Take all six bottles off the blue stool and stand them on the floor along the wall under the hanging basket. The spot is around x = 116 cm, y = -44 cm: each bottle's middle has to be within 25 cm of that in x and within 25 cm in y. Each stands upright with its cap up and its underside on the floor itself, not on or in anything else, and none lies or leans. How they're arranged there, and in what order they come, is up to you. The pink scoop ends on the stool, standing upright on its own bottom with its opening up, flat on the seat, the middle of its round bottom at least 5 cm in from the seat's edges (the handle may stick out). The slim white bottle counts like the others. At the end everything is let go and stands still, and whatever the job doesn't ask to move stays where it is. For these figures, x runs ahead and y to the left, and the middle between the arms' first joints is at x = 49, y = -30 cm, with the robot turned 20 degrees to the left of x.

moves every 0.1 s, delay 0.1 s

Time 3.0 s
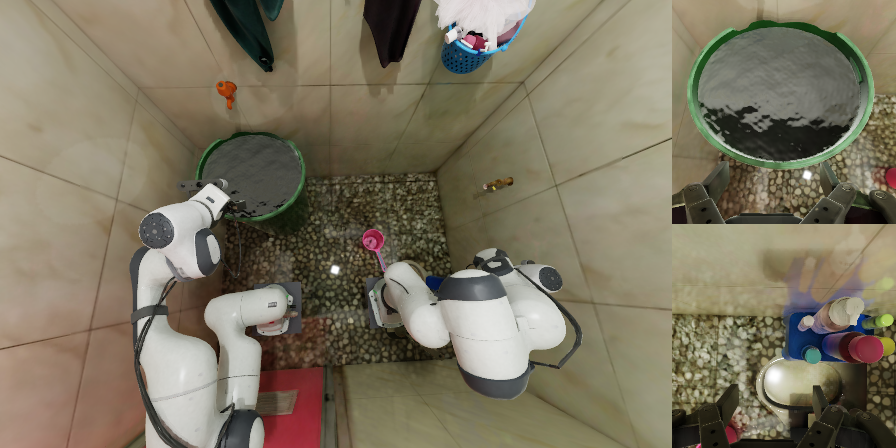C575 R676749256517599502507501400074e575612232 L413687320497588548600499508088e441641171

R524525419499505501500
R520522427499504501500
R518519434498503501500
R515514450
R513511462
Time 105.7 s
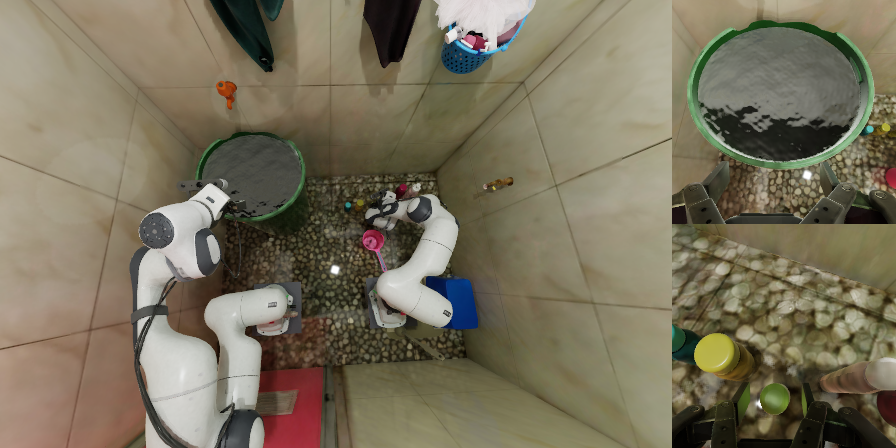C575 R574856385481589541590499544054e603706314 L413687320497588548600499508088e441640171

R503457451490502497500
R504468435487503496500
R504475425485503495500
R504479419484504494500
R503481418484504493500
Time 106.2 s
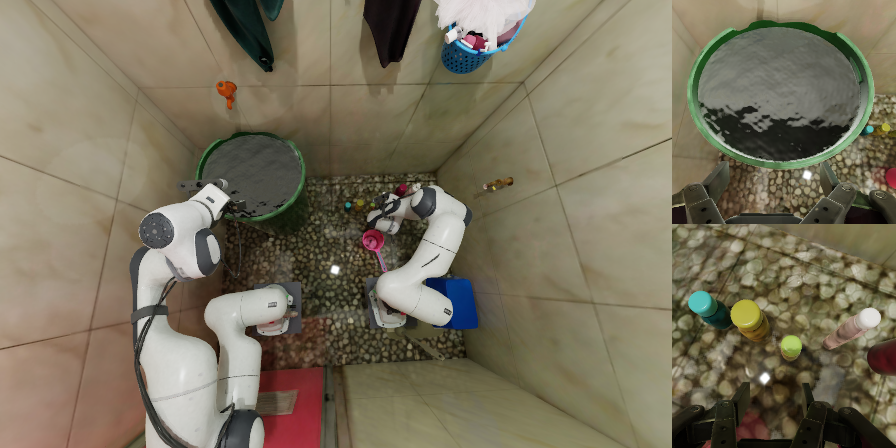C575 R577844366487595529590499544054e599685316 L413687320497588548600499508088e441640171

R502482418484504493500
R501483420484504494500
R500486420484504494500
R500489420484505494500
R499493420483505494500
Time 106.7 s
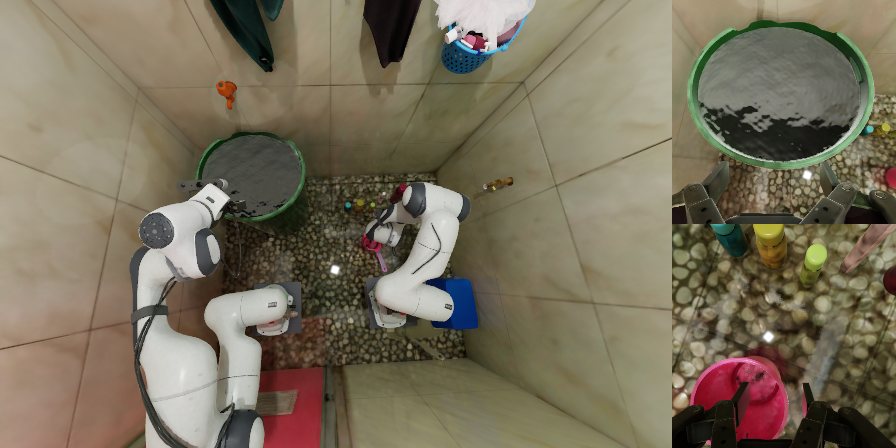C575 R580839334497600509591499541054e588672317 L413687320497588548600499508088e441640171

R497496421483505495500
R495501425484506495500
R494505428485506496500
R493512440487506497500
R492521450489505497500e479525508
